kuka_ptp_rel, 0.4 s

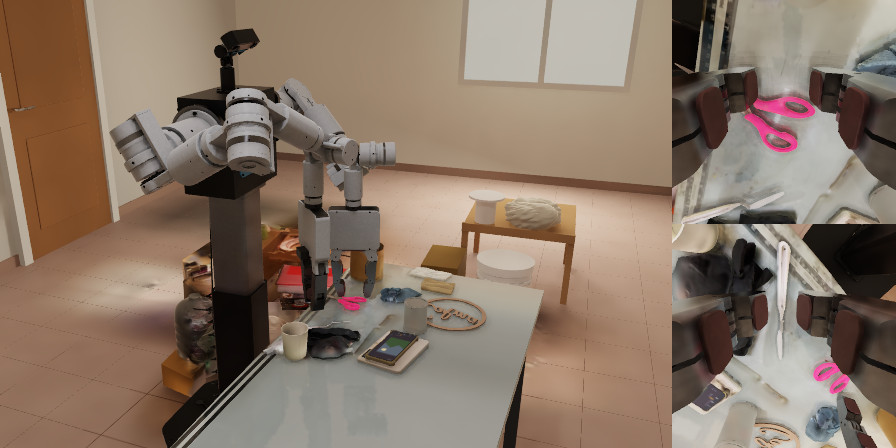R joints -150 -73 -34 105 -65 62 -147, 342 -204 80, -1 0 -100, -61 79 1, 41. L joints -138 -111 153 -67 146 -110 4, 384 27 14, -1 7 -100, 97 25 1, 69. Camera 939 -1681 895, -32 88 -34, 94 34 0

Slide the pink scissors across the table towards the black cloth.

R: GRIP(40.6)
L: PTP_REL {A1 0.05, A2 -0.49, A3 -0.16, A4 0.40, A5 0.22, A6 0.30, A7 -0.61}
L: GRIP(64.3)
